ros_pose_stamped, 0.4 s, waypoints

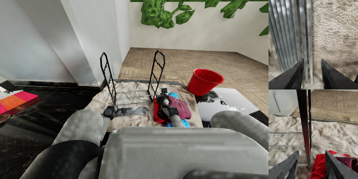R 546 -171 207, 93 14 -33, 14 -99 -1, 46. L 396 243 70, 11 2 -99, -99 -10 -11, 30. Base. Camera 62 61 759, 70 1 -71, 2 -100 1
right_pose: {position: {x: 0.5460, y: -0.1708, z: 0.2070}, orientation: {x: -0.814, y: -0.056, z: -0.576, w: 0.043}}
right_gripper: {position: 0.0459}
left_pose: {position: {x: 0.3964, y: 0.2428, z: 0.0695}, orientation: {x: -0.742, y: 0.668, z: -0.032, w: 0.043}}
left_gripper: {position: 0.0302}
base: {forward: 0.0000, left: 0.0000, turn_left: 0.000}

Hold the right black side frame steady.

right_pose: {position: {x: 0.5661, y: -0.1604, z: 0.2060}, orientation: {x: -0.811, y: -0.059, z: -0.581, w: 0.032}}
right_gripper: {position: 0.0390}
left_pose: {position: {x: 0.3955, y: 0.2499, z: 0.0512}, orientation: {x: -0.746, y: 0.665, z: -0.022, w: 0.034}}
left_gripper: {position: 0.0193}
